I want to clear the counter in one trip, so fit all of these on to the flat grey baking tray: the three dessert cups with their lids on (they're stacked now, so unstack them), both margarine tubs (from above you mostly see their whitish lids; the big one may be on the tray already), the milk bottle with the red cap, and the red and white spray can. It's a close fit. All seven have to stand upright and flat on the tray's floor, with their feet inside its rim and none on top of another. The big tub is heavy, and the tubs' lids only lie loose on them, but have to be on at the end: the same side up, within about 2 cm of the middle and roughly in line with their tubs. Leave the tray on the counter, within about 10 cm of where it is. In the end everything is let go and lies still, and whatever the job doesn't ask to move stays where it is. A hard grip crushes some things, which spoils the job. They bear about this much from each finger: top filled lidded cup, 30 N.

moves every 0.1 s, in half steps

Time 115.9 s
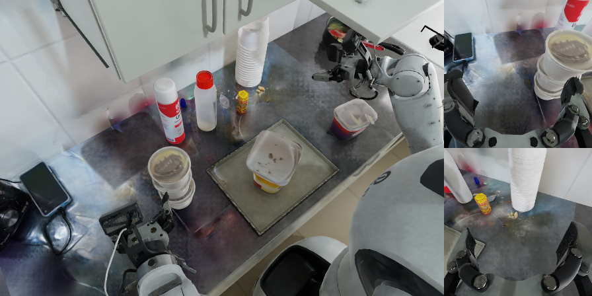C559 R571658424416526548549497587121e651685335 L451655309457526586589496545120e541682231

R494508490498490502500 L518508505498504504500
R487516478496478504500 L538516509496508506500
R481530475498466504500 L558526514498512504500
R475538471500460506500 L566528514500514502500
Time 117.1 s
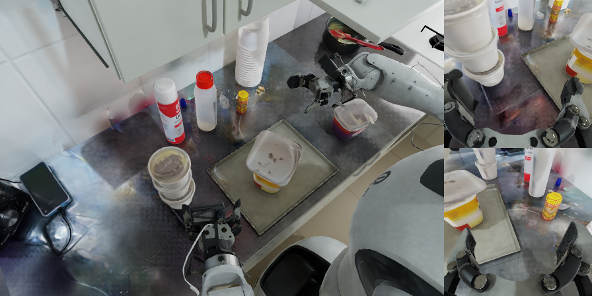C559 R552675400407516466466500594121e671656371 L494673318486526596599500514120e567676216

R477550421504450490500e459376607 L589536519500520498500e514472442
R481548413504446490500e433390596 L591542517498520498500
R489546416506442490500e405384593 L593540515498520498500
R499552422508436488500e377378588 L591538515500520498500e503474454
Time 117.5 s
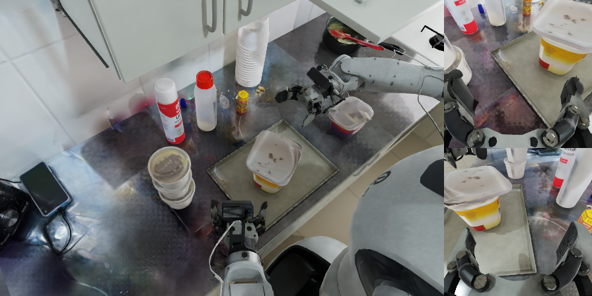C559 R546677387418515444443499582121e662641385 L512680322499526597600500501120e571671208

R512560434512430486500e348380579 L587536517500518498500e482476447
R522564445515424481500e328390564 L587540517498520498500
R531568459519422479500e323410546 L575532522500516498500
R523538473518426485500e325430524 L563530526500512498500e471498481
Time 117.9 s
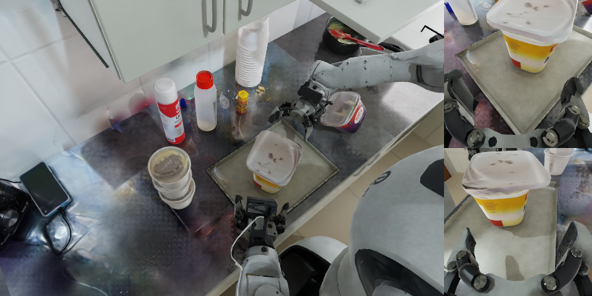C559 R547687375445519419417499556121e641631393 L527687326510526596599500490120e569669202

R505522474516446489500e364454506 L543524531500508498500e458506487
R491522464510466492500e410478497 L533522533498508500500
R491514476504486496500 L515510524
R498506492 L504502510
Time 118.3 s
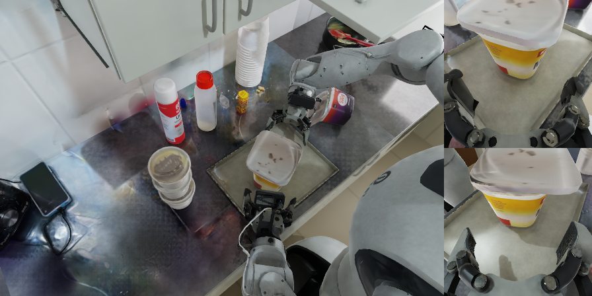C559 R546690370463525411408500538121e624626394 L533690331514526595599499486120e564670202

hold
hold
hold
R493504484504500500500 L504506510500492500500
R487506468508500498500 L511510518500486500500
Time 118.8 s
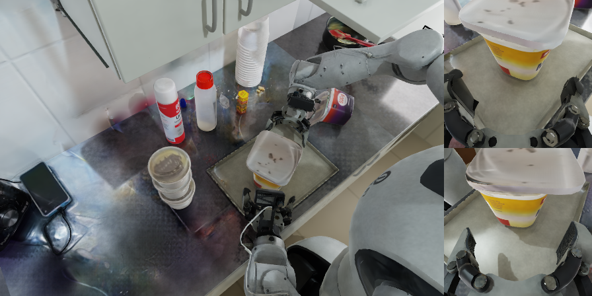C559 R545691368463528411408500538121e624626394 L532691332510527596599500490120e566670203

R485504458 L521516533502482498500
R485506458502498500500e486484500 L521522545502478498500
R487514456e478484499 L520518551500488496500
R489518456 L512512554500496498500
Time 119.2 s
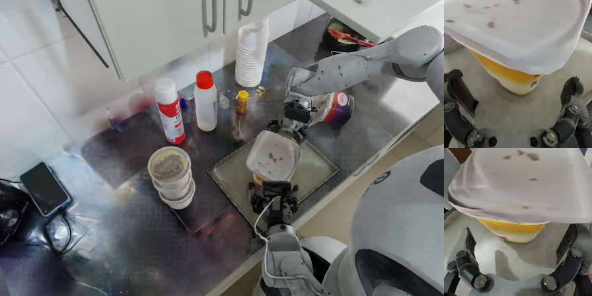C559 R542693360464530412408499538121e623624394 L535695341499527596600500501120e572671209

R489516458 L500502550
R489512458498500500500 L501500544
R493506472496500500494e484494497 L499498524502500500494
R498502488498500500494e484490499 L500498508502500500494
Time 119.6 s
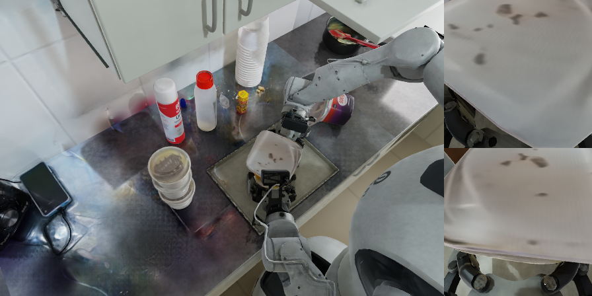C559 R540695354463529412408500538119e621624394 L535695348498526597600500502119e571675216

R502502500502498500488 L500500500500500500488
R502500500500498500488 L500500500500500500488
R500500498500500500488 L500500500500500500488
R500500500500500500488 L500500500500502500488
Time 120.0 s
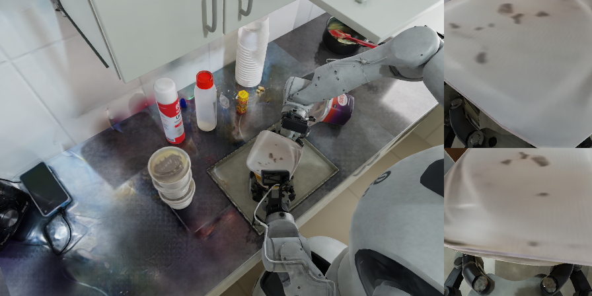C559 R540695354464529412407500538104e620623393 L535695348498526597600500502104e571675216

R500498500500500500488 L500500500500502500488
R500500498500500500489 L500500500500500500489
R500500498500500500491 L500500500500500500490
R500500498500500500492 L502500500500500500494
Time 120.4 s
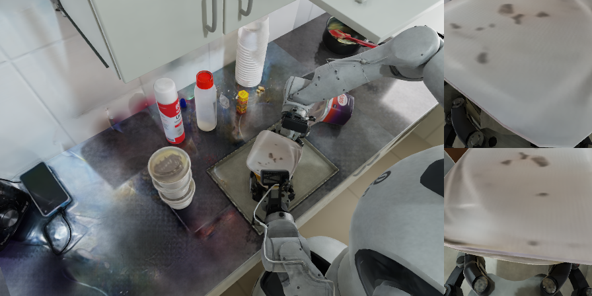C559 R540695354464529412408500538098e620623393 L535695348498526597600500502101e571675216

R500500498500500500494 L502500500500500500494
R500500498500500500494 L502500500500500500494
R500484498500500500504 L502484500500500500504
R500468498 L502468500
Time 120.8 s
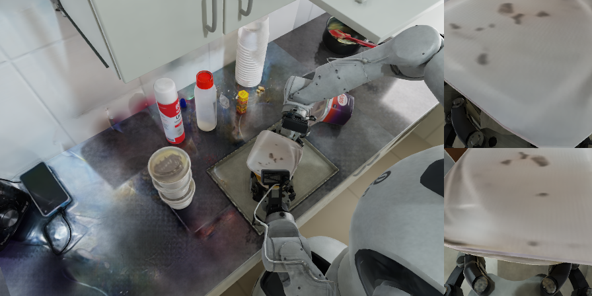C559 R540694354464530412407500538098e620622394 L536694348498527596600500502101e572674216

R498452498 L500450502
R496446498e500454502 L498444502
R496462498e494466500 L498462502
R498482498 L500480504
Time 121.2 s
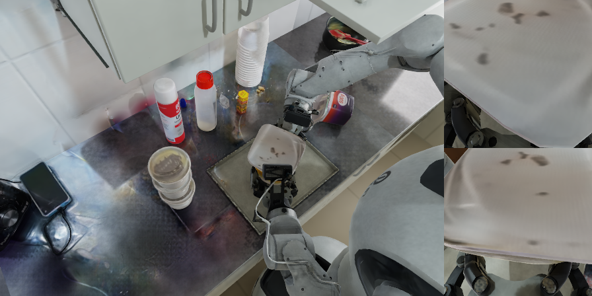C559 R540687354464530412408500538098e621616394 L535687348498527596600500502101e573674216

R498492498 L500492502
R498492498 L500492502
R498492498 L500492502
R498492498 L500492502
R498494498 L500492502
R498496498 L500494502
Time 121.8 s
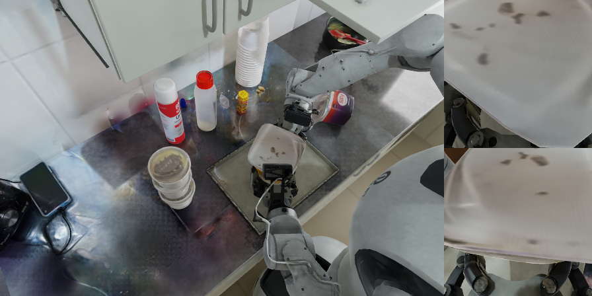C559 R540687354464530412407500538098e621616394 L535687348498527596600500502101e573674216

R498496498 L500496502
R498496498 L500496502
R498496498 L500496502
L500496502
L500496502
L500496502
L500496502
L500496502
L500496502
R476500499498508500500 L476498503500508500500
R452502500498516500500 L452500506500516500500
R426506500500522502500 L422504509502524502500
R412508501500526502500 L406508511502528502500
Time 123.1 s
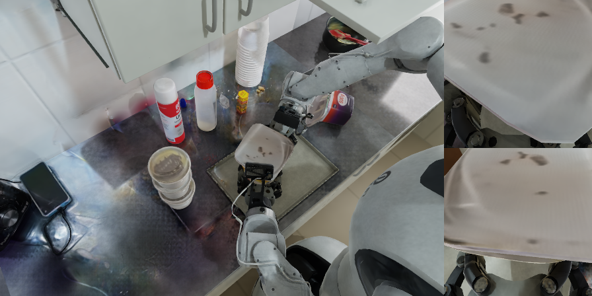C559 R532688354455530416412501547098e619617394 L527688348509526596600498491101e563679221

R408506499500528504500e462504489 L402508511500528504500
R412506499500528504500e464504489 L408508511500526502500e344504517
R436512500500520502500 L432512510500520502500e366490498
R458516499500512500500 L456518507500514504500
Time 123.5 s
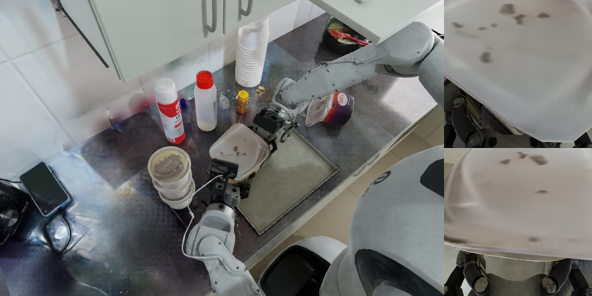C559 R515690355439529426422500563098e613619392 L509690350525526593597499474100e536680225

R478520495 L478522501498508502500
R488518490 L488522496e459486481
R490516490 L492518494e457482471
R490514488 L492516494
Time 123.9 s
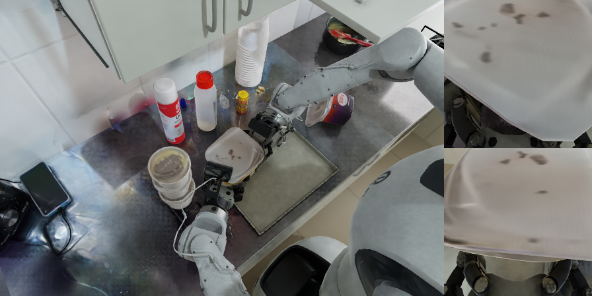C559 R513694354438529428424500565097e610622391 L506694350528526592596499471100e528678223

R492506492500498502523 L496508496500500500521
R496500494500498502523 L500504500500500500521e488494492
R498502498502500500515 L498504498500500500514e488494492
R502508502 L494506496
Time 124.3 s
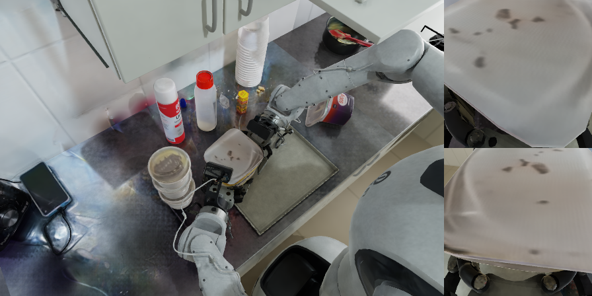C559 R511694353438528427424500565119e609622390 L506694350529525592595499470120e526677222

R502506504 L494506498
R502506506 L494506498
R502506506 L494504498
R502506504 L496502498
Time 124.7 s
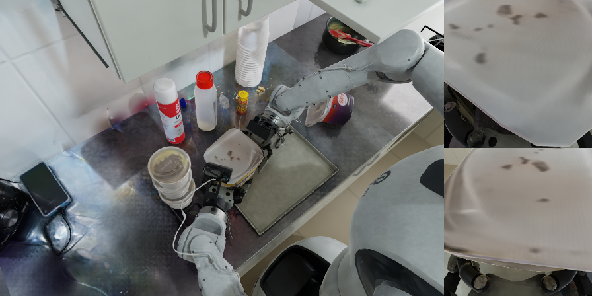C559 R511694353438529427424500565119e609622390 L506695349529525592596499471120e526677221

hold
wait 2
R519498519 L498500486500490500500
R535496539 L497498474500480500500
R538480565500496504500 L503498462500476500500e538490443
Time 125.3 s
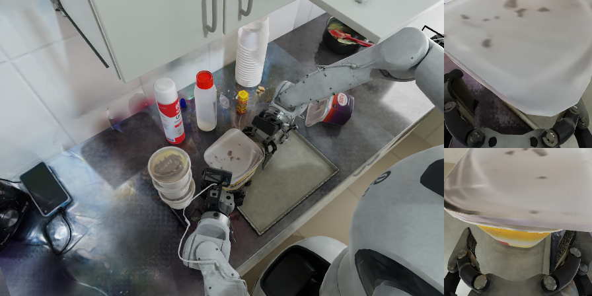C559 R516694358439529426423500564119e612622391 L504694346519526595598500481120e531677217

R535464577500492508500 L507494458500474500500e546488440
R527450595500494512500 L511488456498474500500
R527442601500494514500 L511480458500474498500
R529438603502496514500 L513460464498484502500
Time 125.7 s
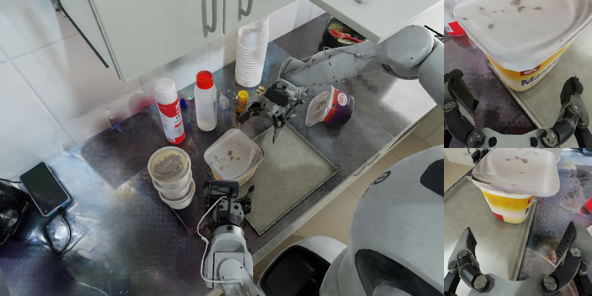C559 R523684376442524422419493559119e615621392 L505691338501527596600501499120e539674207

R531436601504498514500 L515448467496494504500
R531444587504500514500 L522418489490506514494
R530452573504502512500 L530402507483512523494
R536456563504506508500 L545402531489514524488
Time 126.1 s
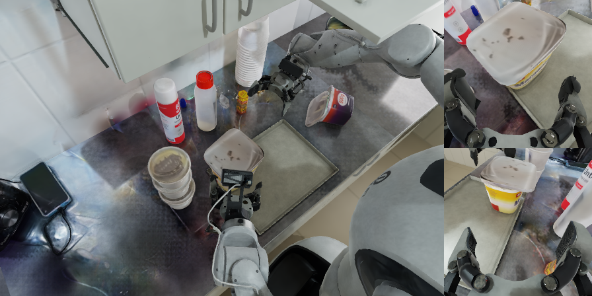C559 R530673393440520423420485558119e618620393 L509676336500537593599511495113e537674207

R538456561504510508500 L559422544493516522488
R558452558506520506500 L580456557493514516488
R572446556506530506500 L594472569496512512488
R577448540508534504500 L606492573500512508488
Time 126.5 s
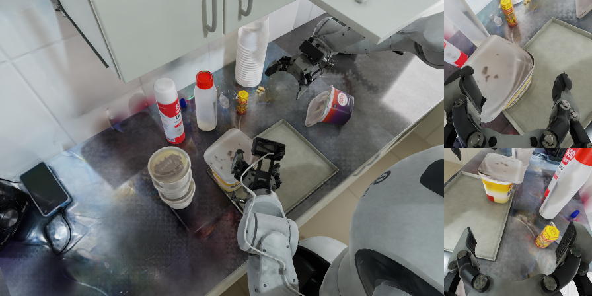C559 R543665405427523436432480570119e638614395 L524669348502542591597523487096e532678220

R573460524508536502500 L606504573502512506488
R574470512506536498500 L608516571504514508488
R576478508504536496500 L606518571506514512488
R576484506504538494500 L608526567510516512488e527510545
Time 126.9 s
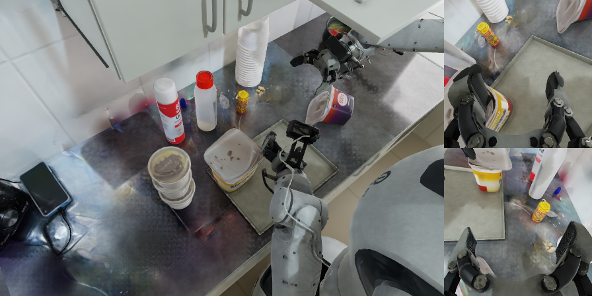C559 R559662409414530460452478585119e668612387 L544672362506538592593532481079e535681233

R576490506502540490500 L608530565514518512488
R578498513498540488500 L604546557516516509488
R581506521496540486500 L600552555518516509488
R585520537493538480500 L596564553518516507488
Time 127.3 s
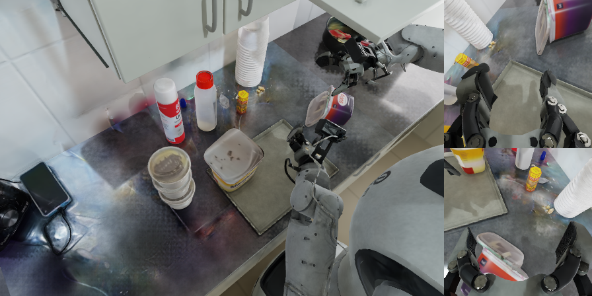C559 R577666414411543486477485596119e689625371 L564680374514525596588542476063e539682239

R586528547489534476500 L590566555520514503488
R580526549489532470500 L566556552512508502488
R576520546491532468500 L546540549506506500488
R567506536493530468500 L523514529504504500488
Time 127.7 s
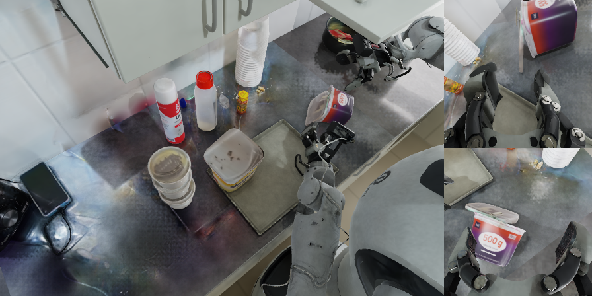C559 R594672424421562502500496600119e695629363 L575689384519517597586545475046e542682246

R565500528493528468500e510484490 L508506510500500502488
R563494526493526468500e508480494 L504498502500500500488
R567498524491526466500 L506498500500502498489
R559500522493520476500 L504498500500500500494
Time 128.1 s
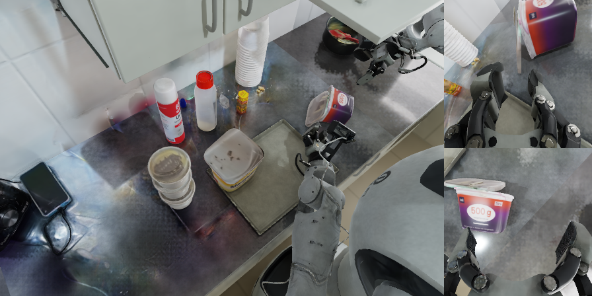C559 R608673430440579512519500598119e696627362 L576690385519517597586545475030e543682247

R551504522498514486500
R531504515498508494500 L504498500
R508500506
hold
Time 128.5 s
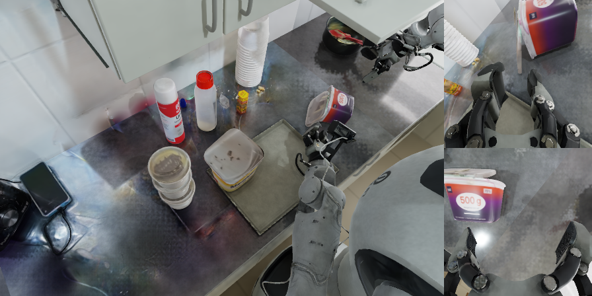C559 R613673432444582514524500597119e696627361 L576690385518517597586545476030e543682247

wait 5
L503504516500502498500
L505508530
L503512538500502498500
L503512538500502496500
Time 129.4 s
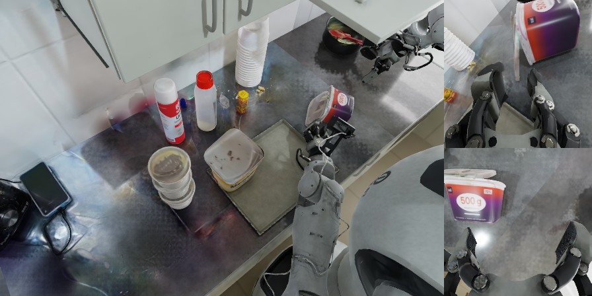C559 R613673432444582513523500597119e696626361 L578691389520517596586544474030e544682252

L503510538
L503516538
L503520534
L501522530498500500500
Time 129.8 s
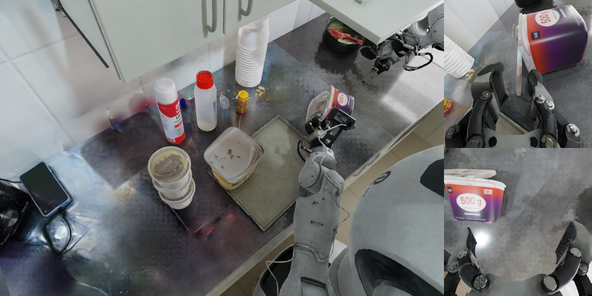C559 R613673432444582513523500597119e696626361 L580689397522514597587542474030e546680258

L500500500500500500500
L500500500500500500500
L504500502
L502504506
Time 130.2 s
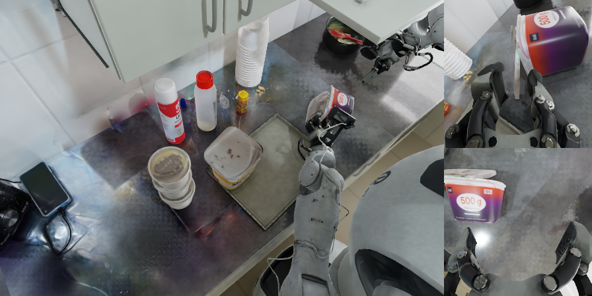C559 R613673432444582513523500597119e696626361 L580690398522514597587542474030e546680260

hold
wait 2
L498500500496500502500
L498500500492498502500
L500496502492498502500
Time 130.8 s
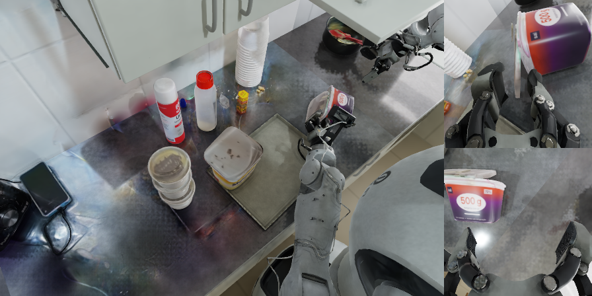C559 R613673432444582513523500597119e696626361 L580690398521518596587542473030e546680260

L502500502490496502500
L500502506490496504500
L502502508492496504500e495494516
L502502506496496502478e490496512
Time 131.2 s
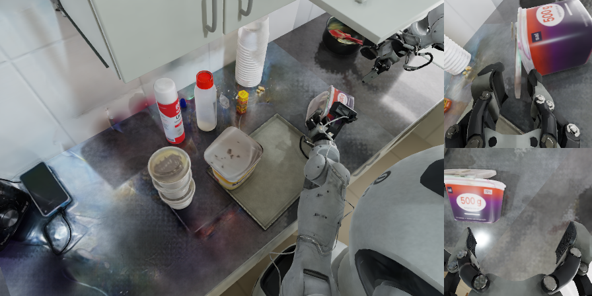C559 R613673432444582513523500597119e696626361 L580690399517523596587542474025e547679262

L502502502498500502478
L500504500498500500487
L498504498
L498504498
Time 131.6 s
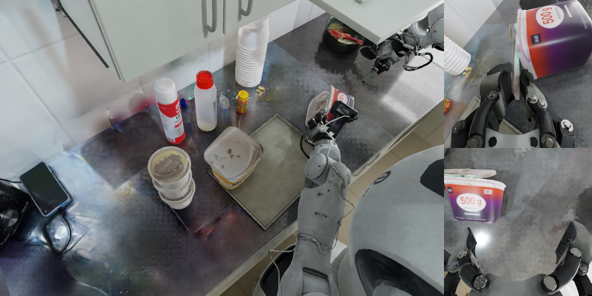C559 R613673432444582513523500597119e696626361 L581690399517523596587542474008e546679263

L498504498
L496494496
L494484494
L490474494
L490470494
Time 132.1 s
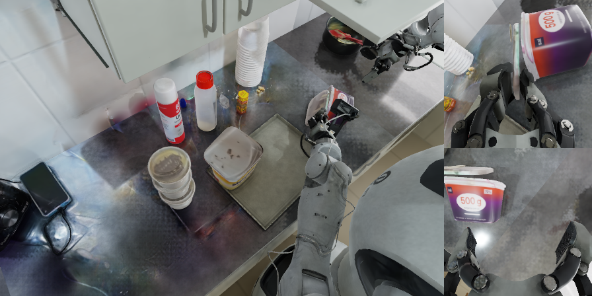C559 R613673432444582513523500597119e696626361 L580687398517524595587542474008e545679262

L490468494
L490468494
L492480496e482498503
L494492500e484498503
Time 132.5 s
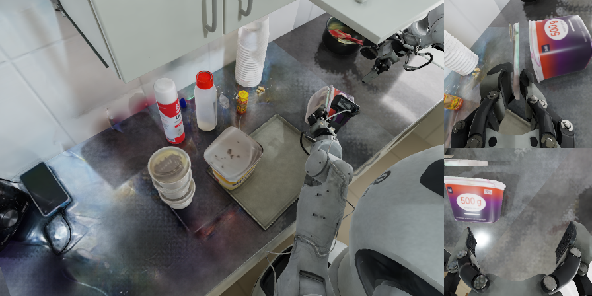C559 R613673432444582513523500597119e696626361 L578682397517524596587542474008e544679262

hold
hold
hold
L491484484504504510500
L483470469507508516500
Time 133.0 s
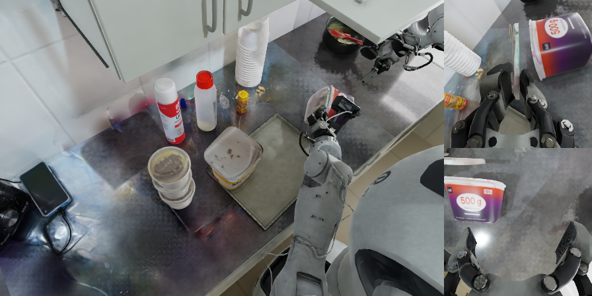C559 R613673432444582513523500597119e696626361 L577680395518523596585546473008e540679261

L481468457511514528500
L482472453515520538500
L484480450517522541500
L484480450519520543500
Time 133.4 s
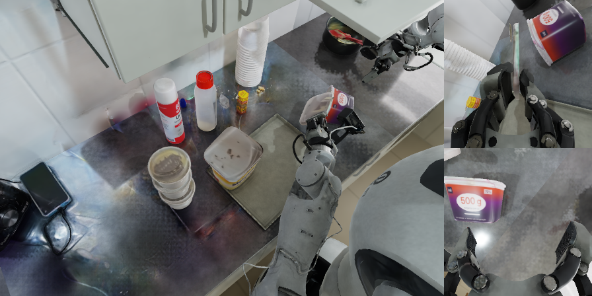C559 R613673432444582513523500597119e696627361 L573675386525519595565569469008e527678254

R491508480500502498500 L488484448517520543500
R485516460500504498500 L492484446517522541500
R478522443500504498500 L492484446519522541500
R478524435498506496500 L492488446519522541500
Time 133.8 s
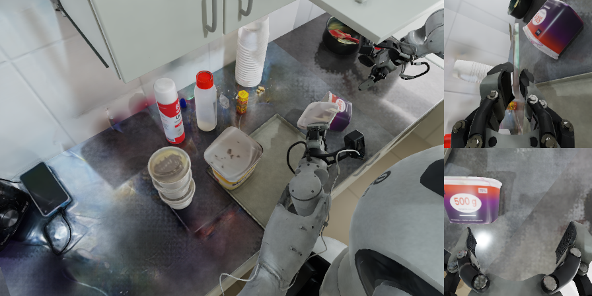C559 R610676424446582516527500596119e698628358 L571672375535515593536589472008e513673247

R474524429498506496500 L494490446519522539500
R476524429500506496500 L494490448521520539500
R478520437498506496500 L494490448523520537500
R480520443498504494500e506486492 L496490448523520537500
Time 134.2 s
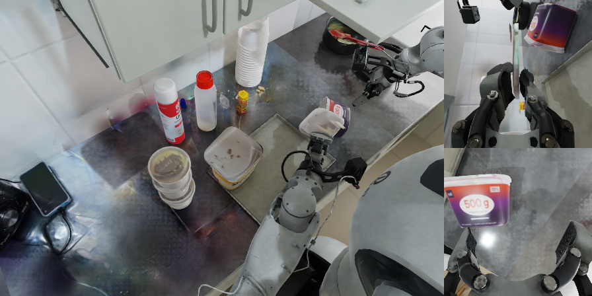C559 R605680412449584518533499595119e700629354 L570670364545511589505599485008e501666240

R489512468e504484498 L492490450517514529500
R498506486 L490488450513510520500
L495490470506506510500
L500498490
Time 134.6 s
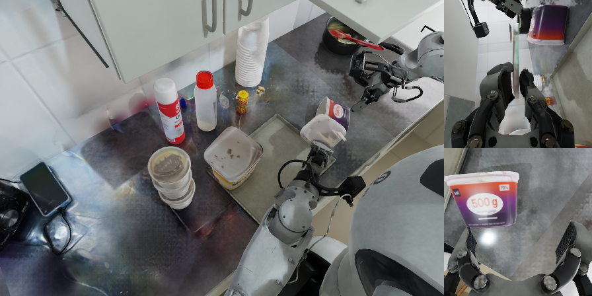C559 R604681409450585518532499595119e700627353 L569669357549511587492599492008e496661234

hold
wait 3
R496498486
R489496472500498500500
R483496457498494500500
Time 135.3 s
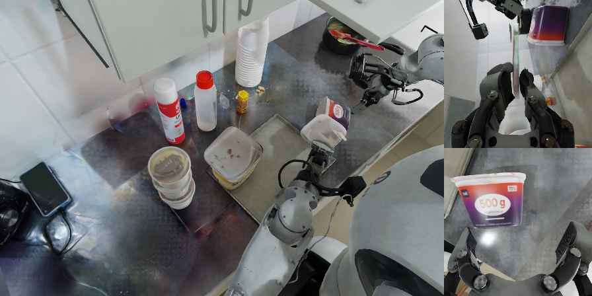C559 R602681405450585517531499595119e701627353 L569668357549511587492599492008e496661234

R478498449498494500500
R478502453500494500500
R481506461
R489506478
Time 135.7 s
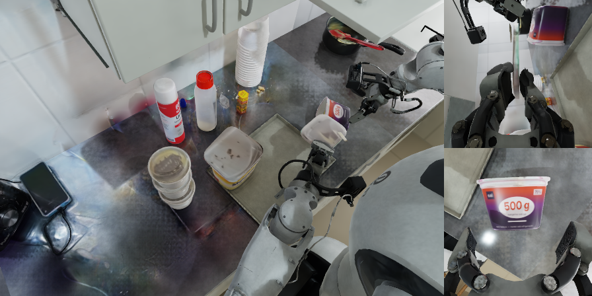C559 R598681397449585516529499596119e701627352 L569668357549511587492599492008e496661234

R496502492
hold
hold
R494508500498498492500
R490514502493498484500
